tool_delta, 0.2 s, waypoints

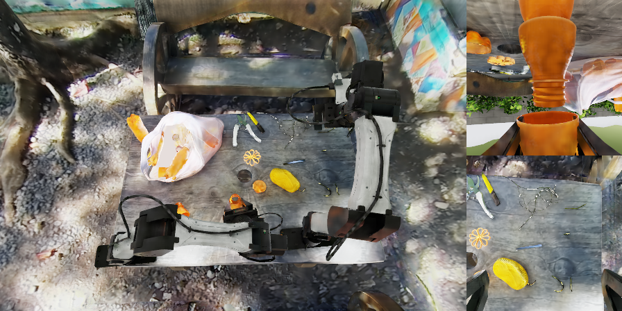R 280 628 456, -2 88 48, 100 -2 7, 98. L 0 822 264, -18 54 82, -98 0 -22, 40. Camera 937, -1 88 47, 100 1 0

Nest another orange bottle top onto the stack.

R500500500500500500501 L509501513498500499489
